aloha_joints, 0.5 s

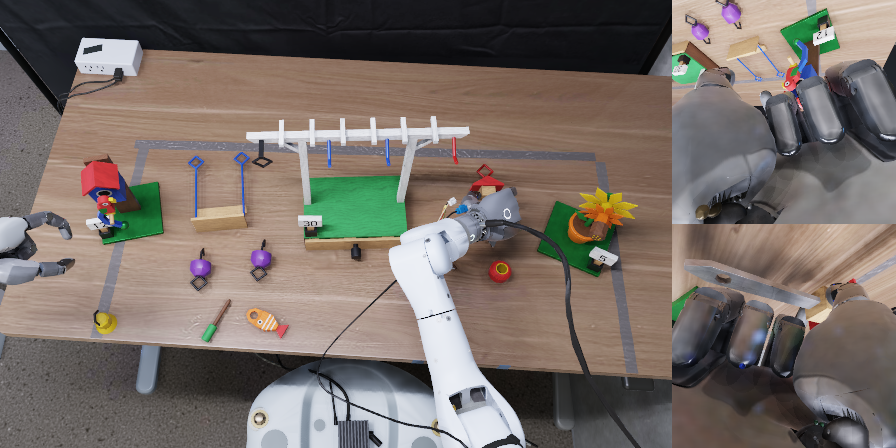R joints -42 6 -18 -91 -29 -76 -36, 616 -252 73, 57 2 -82, -1 100 2, 25, tips -45 -149 234, -43 -182 235, -20 -146 137, 1 -146 132, 19 -154 122. L joints 110 48 -61 -113 -3 -13 -44, 371 471 277, 15 -51 -85, 93 36 -4, 37, tips -37 146 233, -35 192 234, -8 146 136, 12 148 131, 31 153 121. Camera 26 25 1133, 43 2 -90, 5 -100 0
[1.913, 0.832, -1.070, -1.975, -0.055, -0.220, -0.763, 0.39, -0.037, 0.146, 0.233, -0.035, 0.192, 0.234, -0.008, 0.146, 0.136, 0.012, 0.148, 0.131, 0.031, 0.153, 0.121, -0.733, 0.113, -0.313, -1.580, -0.498, -1.335, -0.632, 0.26, -0.045, -0.149, 0.234, -0.043, -0.182, 0.235, -0.020, -0.146, 0.137, 0.001, -0.146, 0.132, 0.019, -0.154, 0.122]

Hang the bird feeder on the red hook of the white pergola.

[1.913, 0.832, -1.070, -1.975, -0.055, -0.220, -0.763, 0.41, -0.036, 0.147, 0.233, -0.035, 0.192, 0.234, -0.008, 0.146, 0.136, 0.012, 0.148, 0.131, 0.031, 0.153, 0.121, -0.942, -0.103, -0.494, -1.971, -0.812, -1.386, -0.161, 0.00, -0.045, -0.149, 0.234, -0.043, -0.182, 0.235, -0.020, -0.146, 0.137, 0.001, -0.146, 0.132, 0.019, -0.154, 0.122]
